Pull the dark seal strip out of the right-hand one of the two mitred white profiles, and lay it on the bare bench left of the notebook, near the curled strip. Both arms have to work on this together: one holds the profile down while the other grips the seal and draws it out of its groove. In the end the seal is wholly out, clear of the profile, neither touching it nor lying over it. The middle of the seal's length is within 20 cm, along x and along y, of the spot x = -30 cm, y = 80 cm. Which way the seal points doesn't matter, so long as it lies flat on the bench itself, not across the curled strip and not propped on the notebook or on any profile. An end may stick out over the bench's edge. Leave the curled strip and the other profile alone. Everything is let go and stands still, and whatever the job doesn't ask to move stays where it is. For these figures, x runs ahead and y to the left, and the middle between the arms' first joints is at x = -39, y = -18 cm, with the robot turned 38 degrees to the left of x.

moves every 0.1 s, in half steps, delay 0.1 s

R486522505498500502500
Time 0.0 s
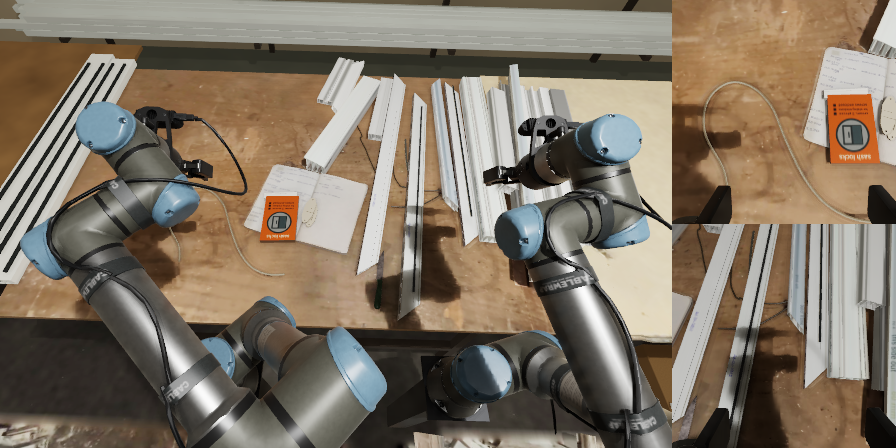C558 R601660378501588548600499499088 L417660380498588547600502500088

R447580514489500509500
R395662516477502516500
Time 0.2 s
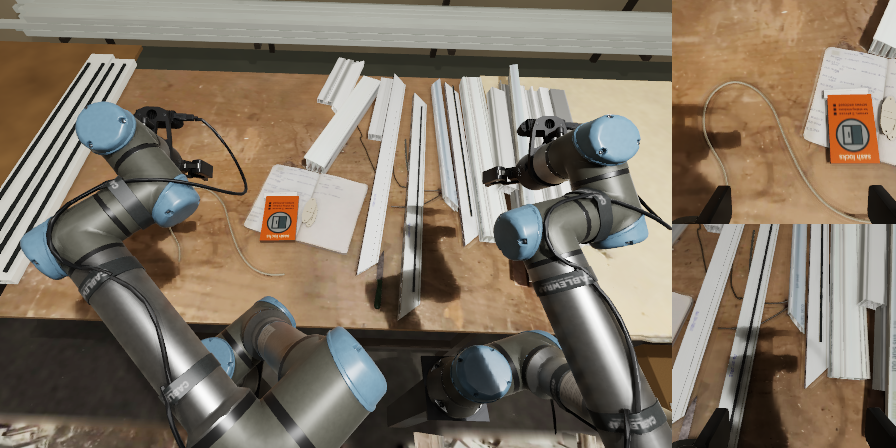C558 R599664379500588547600501499088 L417660380498588547600502500088

R353736497465504521500
R338782458459506519500
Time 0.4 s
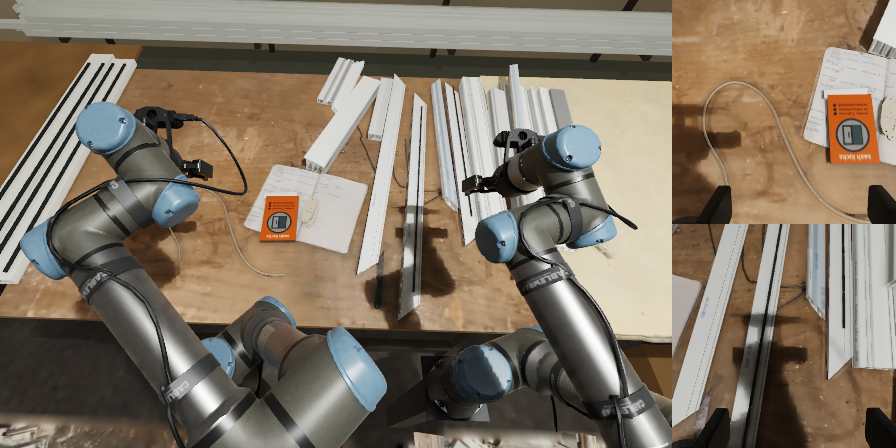C558 R586684380495593538600507497088 L417660380498588547600502500088

R397688460471504510500
R411690431470506506500
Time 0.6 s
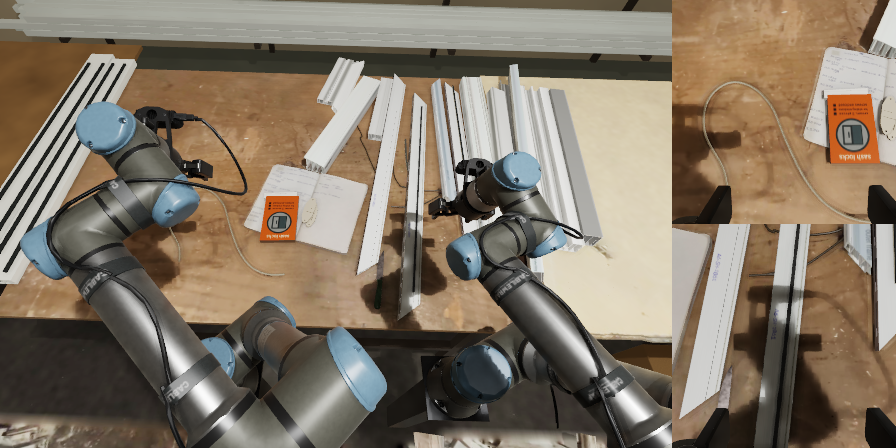C558 R573708375491596526599511495088 L417660380498588547600502500088

R424696401466510505500
R435678407470508504500
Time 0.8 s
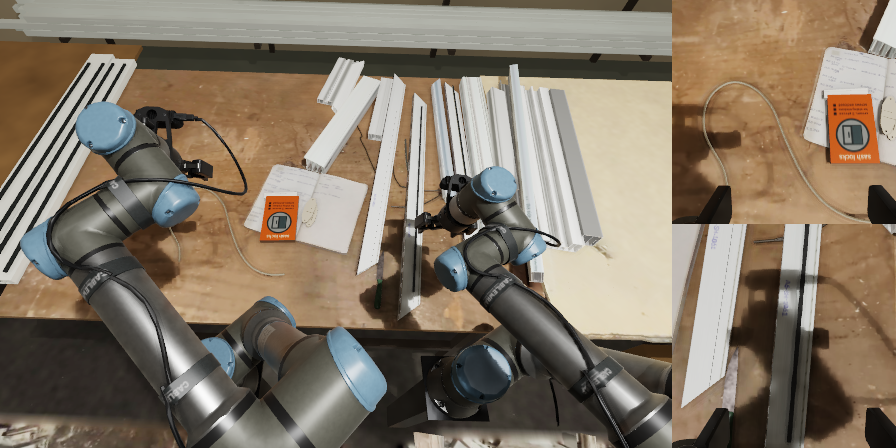C558 R566725368490598517599512491088 L417660380498588547600502500088

R463640409474508500500
R481616413480506498500
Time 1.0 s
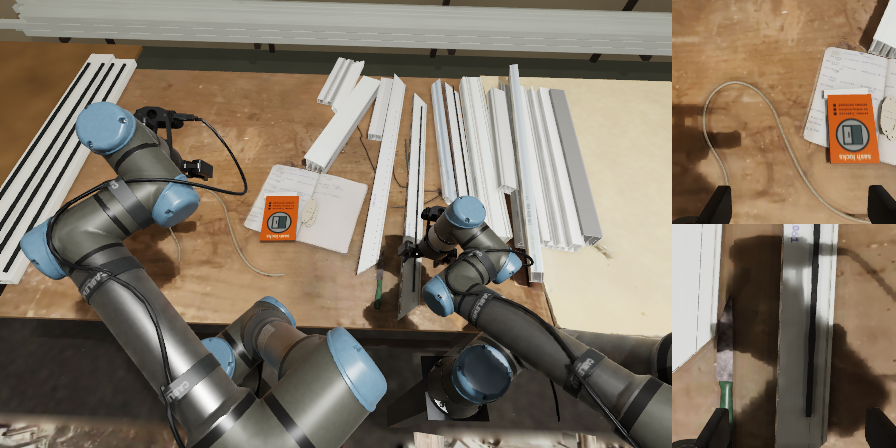C558 R563735361489599511599512488088 L417660380498588547600502500088

R485618407478506496500
R497548458490502499500
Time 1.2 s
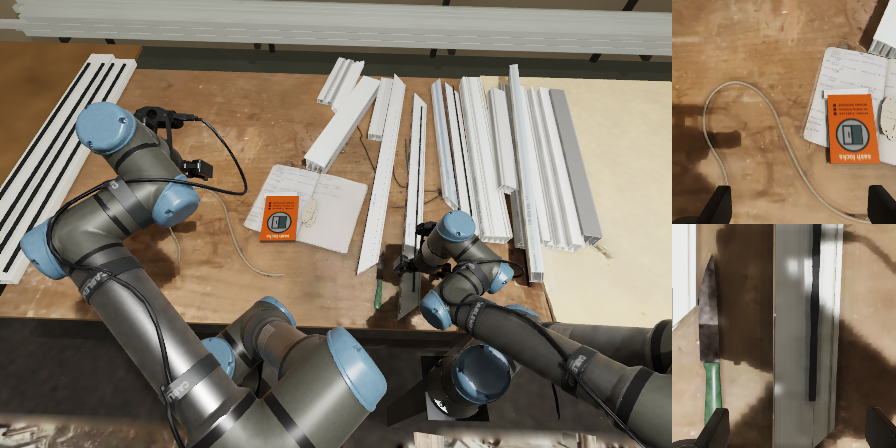C558 R562748351491600503598509485088 L417660380498588547600502500088

R499512490
hold
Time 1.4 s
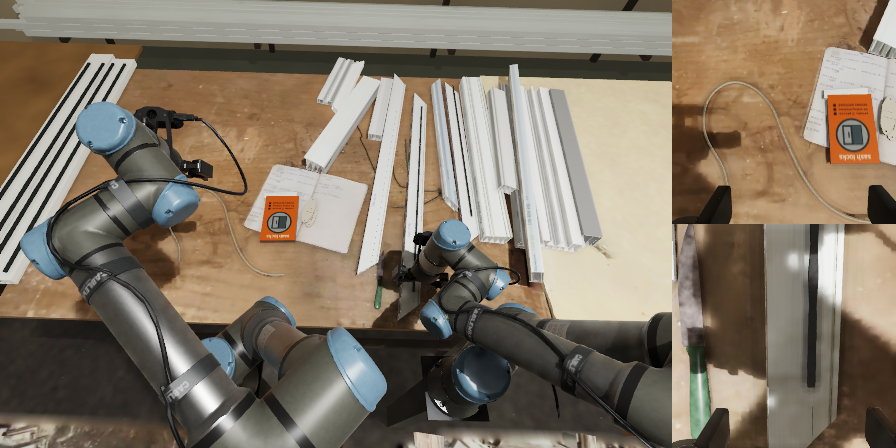C558 R562750350491600501598509485088 L417660380498588547600502500088

hold
hold
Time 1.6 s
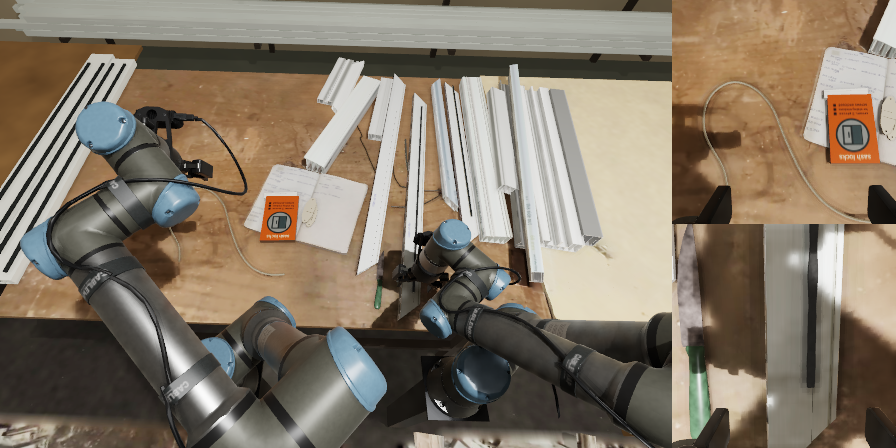C558 R561750350491600501598509485088 L417660380498588547600502500088

hold
R498516498
R495550492
R497578484500502500500
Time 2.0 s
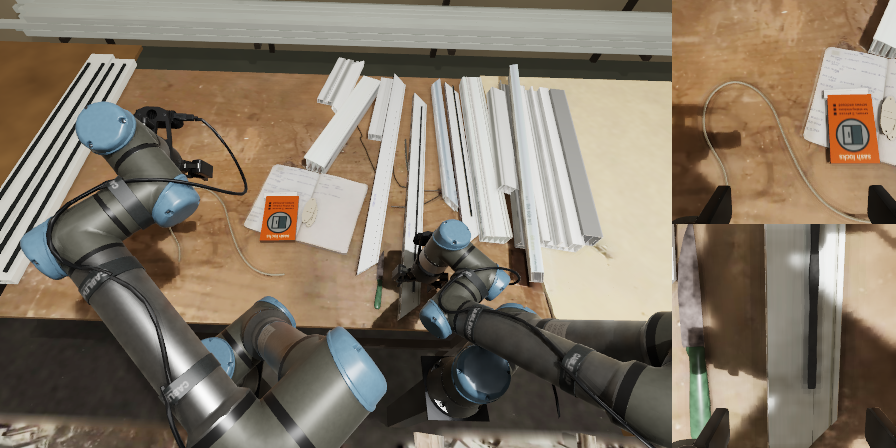C558 R561753349491600501598509485088 L417660380498588547600502500088

R501572484
R501538490
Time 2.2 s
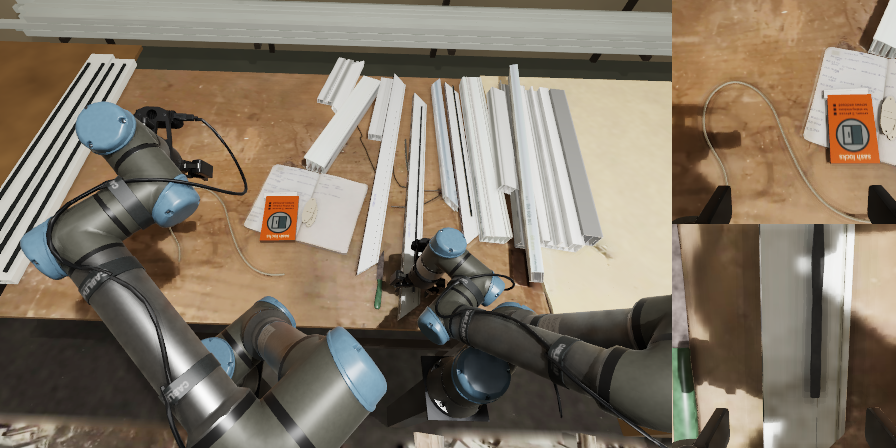C558 R561761348491600501598509484088 L417660380498588547600502500088

R502510498
hold
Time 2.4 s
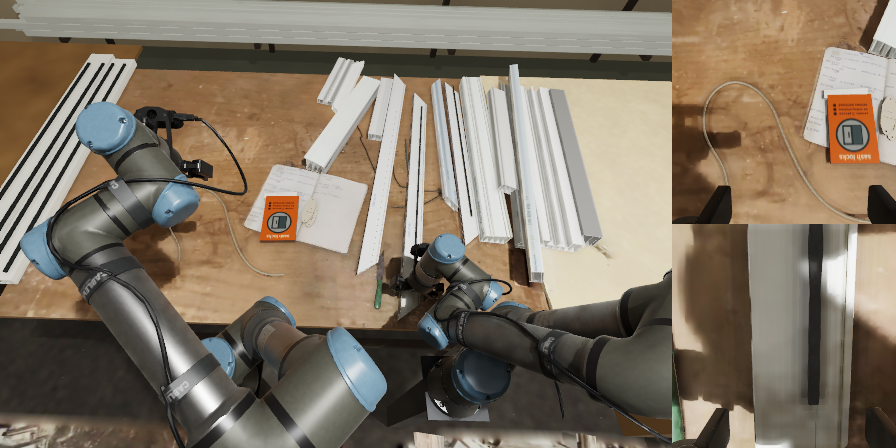C558 R561762347491600501598509484088 L417660380498588547600502500088

hold
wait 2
R500500500500500498460 L500500500500500500460
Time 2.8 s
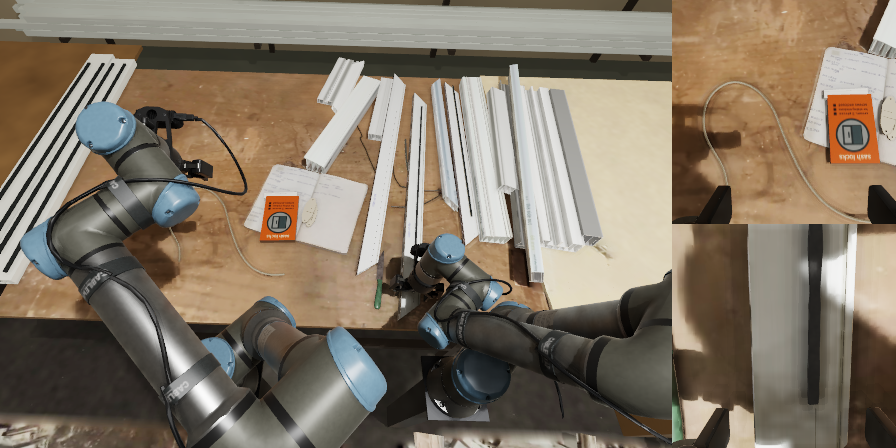C558 R561762347491600501598509484088 L417660380498588547600502500088

R500500500500500500460 L500500500500500500460
R498500500500500500460 L500500500500500500460
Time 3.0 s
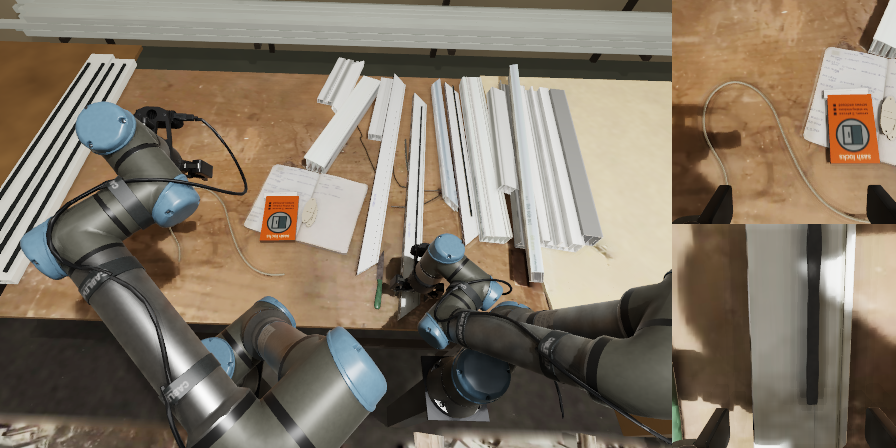C558 R561762347492600501598508484072 L417660380498588547600502500069

R500500500500500500460 L500500500500500500460
R500502500500500500460 L500500500500500500470
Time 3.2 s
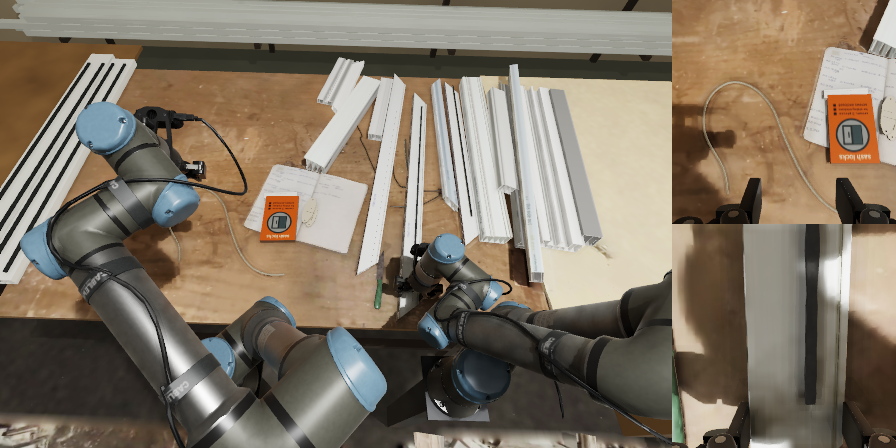C558 R561762347491600501598509484062 L417660380498588547600502500047

R500500500500500500460 L500500500500500500475
R500500500500500500460 L500500500500500500489
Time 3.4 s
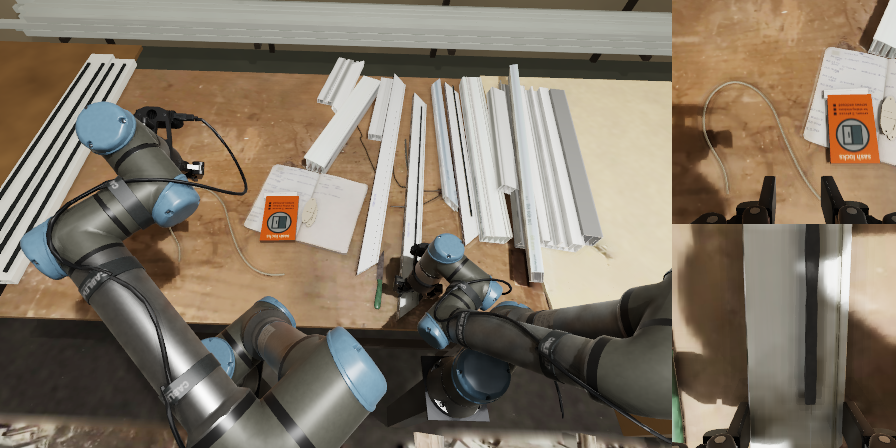C558 R561762348491600501598509484062 L417660380498588547600502500023

hold
hold
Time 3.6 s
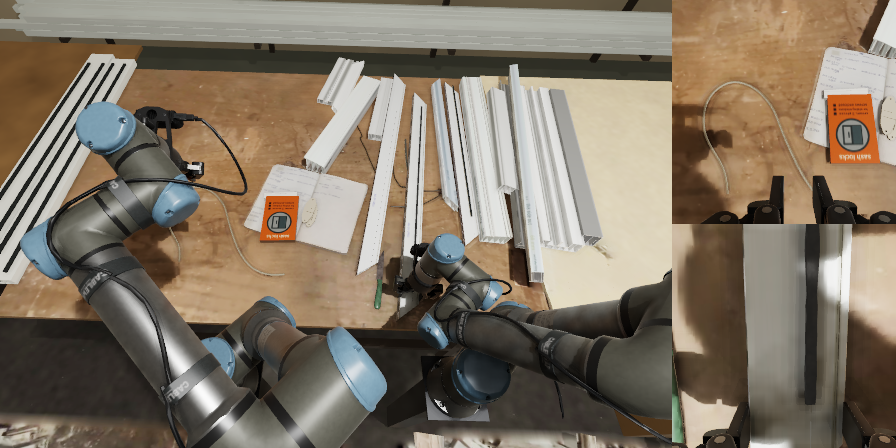C558 R561762347491600501598509484062 L417660380498588547600502500022

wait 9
L500498504
L503496512498500498500
L504490528496502496500
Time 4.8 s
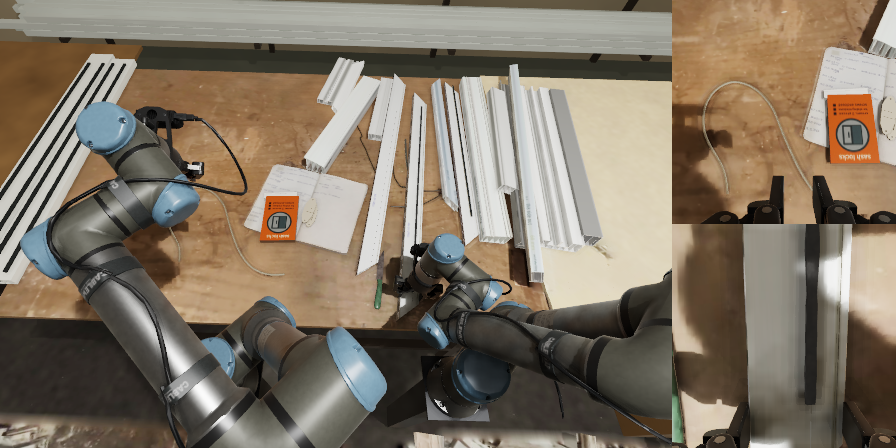C558 R561762347491600501598509484062 L417659380498588547600502500022

L509486545491502493500
L515486563489502491500
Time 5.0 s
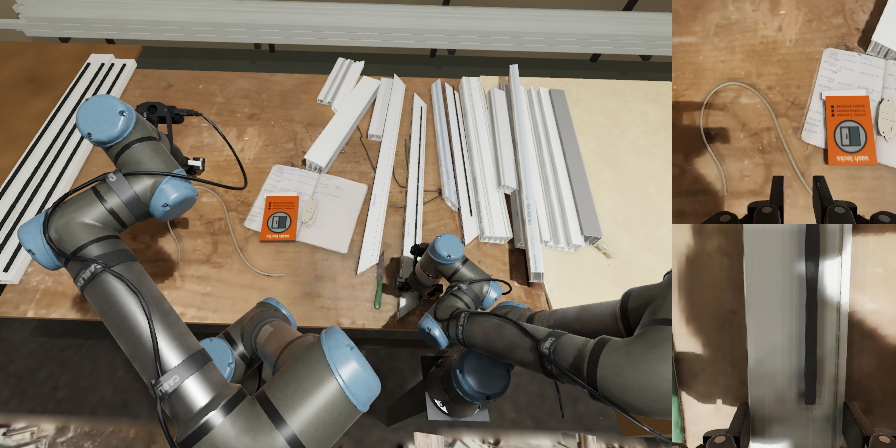C558 R561762347491600501598509484062 L418658384500589545600500500022

L524488580485502491500
L534492600483504491500
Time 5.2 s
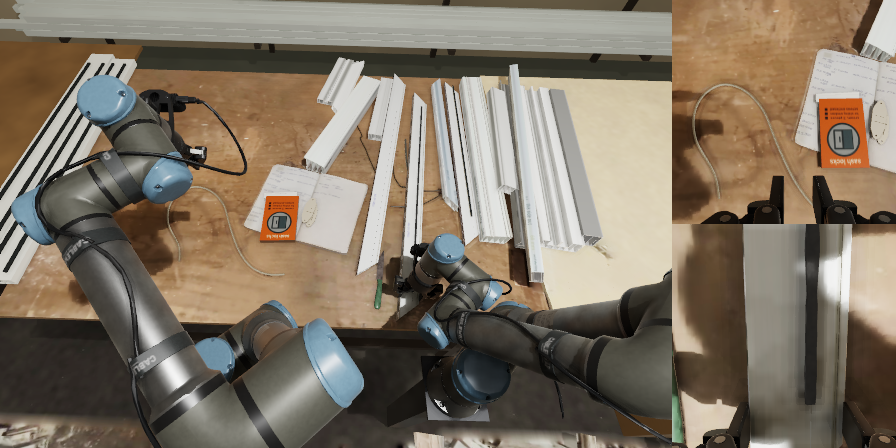C558 R561762347491600501598509484062 L419657391503591542600497499022

L547500617481504491500
L564514634479504494500
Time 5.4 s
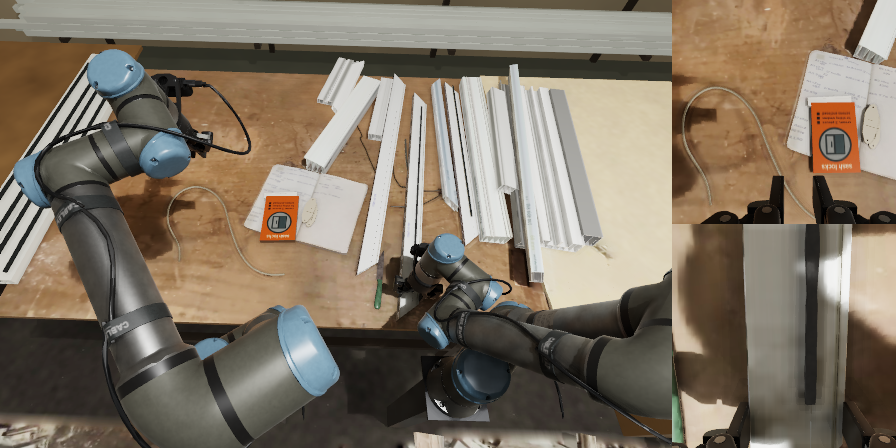C558 R561762347491600501598509484062 L423656401506593536600494498022

L589530646478504496500
L616546656476504498500
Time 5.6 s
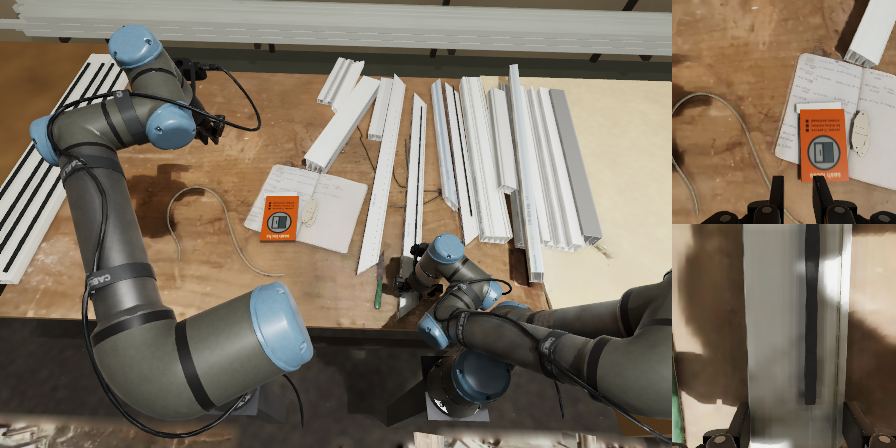C558 R561762347491600501598509484062 L430659414508595530600492497022

L644564658476504502500
L672584654476506506500
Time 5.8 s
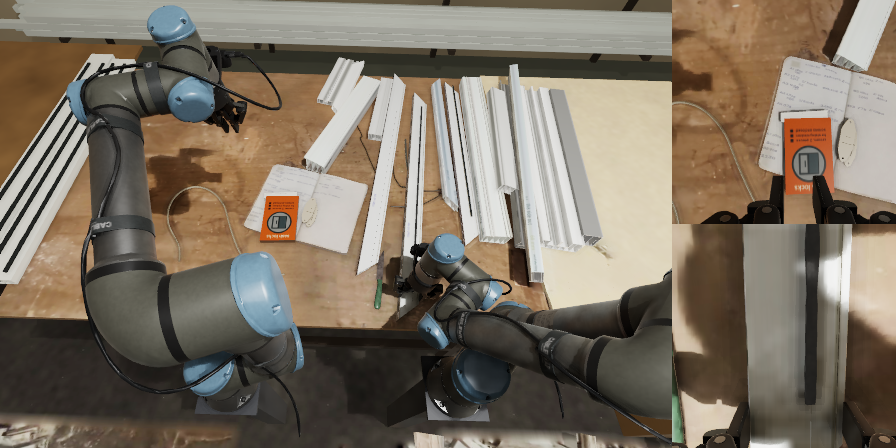C558 R561762347491600501598509484062 L442664428509597522600492497022

L701606641479506508500
L728626623479506510500
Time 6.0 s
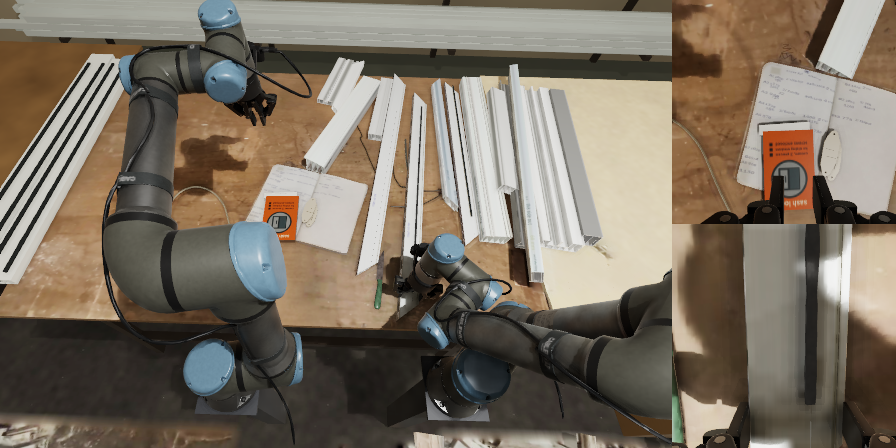C558 R561762347491600501598509484062 L460672442507599515600494495022

L750644599481504513500
L667596556489504511500
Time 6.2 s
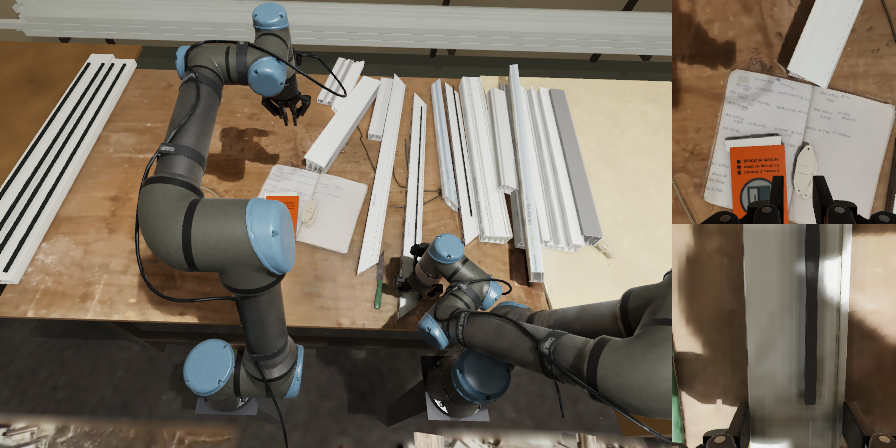C558 R561762347491600501598509484062 L482685452503600509600497494022

L671606535491504511500
L696624519491504513500
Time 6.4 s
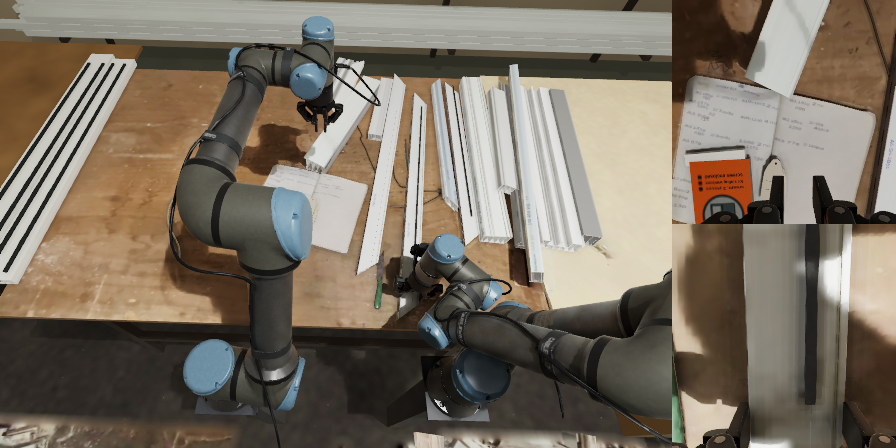C558 R561762347491600501598509484062 L494692455500600507600500493022

L676610515493504511500
L670612495495504512500
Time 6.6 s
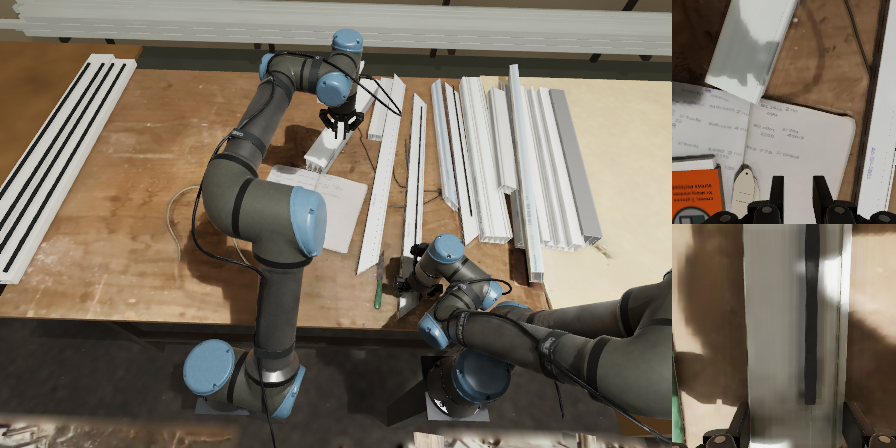C558 R561762347491600501598509484062 L516706457496600503599505491022

L683628478497506514500
L665612480497504512500
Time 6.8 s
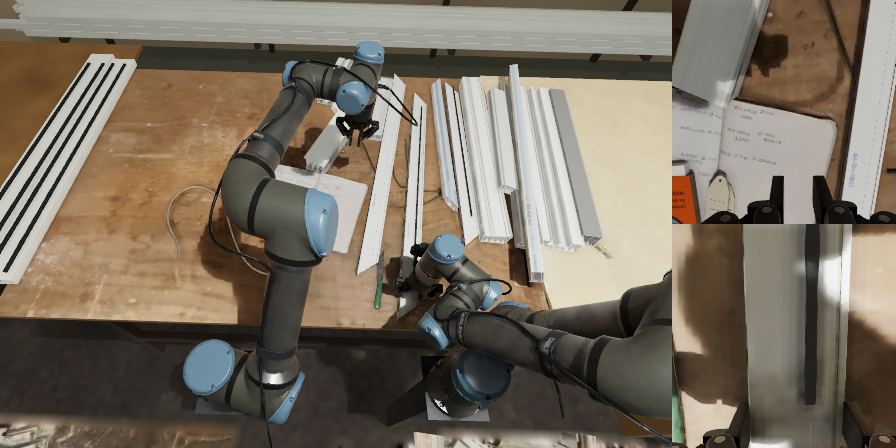C558 R561762347491600501598509484062 L531715456492600503599508490022

L648610463497504512500
L649616451499504512500
